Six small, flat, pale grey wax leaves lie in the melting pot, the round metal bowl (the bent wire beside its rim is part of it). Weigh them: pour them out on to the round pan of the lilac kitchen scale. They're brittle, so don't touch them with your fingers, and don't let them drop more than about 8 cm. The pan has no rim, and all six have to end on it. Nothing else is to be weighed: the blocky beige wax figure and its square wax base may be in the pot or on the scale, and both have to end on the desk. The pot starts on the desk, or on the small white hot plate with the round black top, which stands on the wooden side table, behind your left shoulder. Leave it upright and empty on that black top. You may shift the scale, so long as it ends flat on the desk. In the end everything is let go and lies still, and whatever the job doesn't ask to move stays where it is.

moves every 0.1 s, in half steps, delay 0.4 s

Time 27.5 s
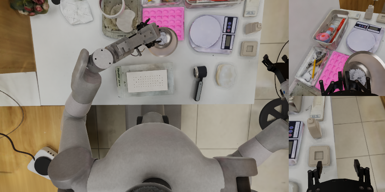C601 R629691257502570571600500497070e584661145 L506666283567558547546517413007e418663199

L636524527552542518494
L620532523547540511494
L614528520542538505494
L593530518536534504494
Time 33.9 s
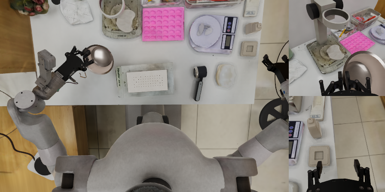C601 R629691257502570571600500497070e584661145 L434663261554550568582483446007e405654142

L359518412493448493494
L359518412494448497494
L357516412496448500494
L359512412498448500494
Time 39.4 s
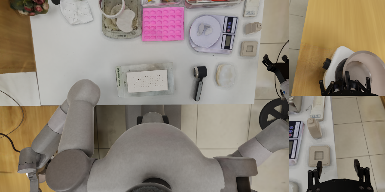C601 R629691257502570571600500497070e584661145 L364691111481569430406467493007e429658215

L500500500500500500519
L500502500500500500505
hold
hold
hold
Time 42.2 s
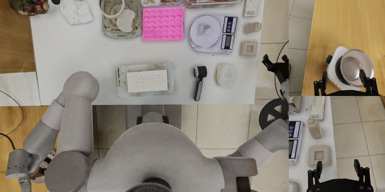C601 R629691257502570571600500497070e584661145 L369674119481569430406467493069e429651224

done
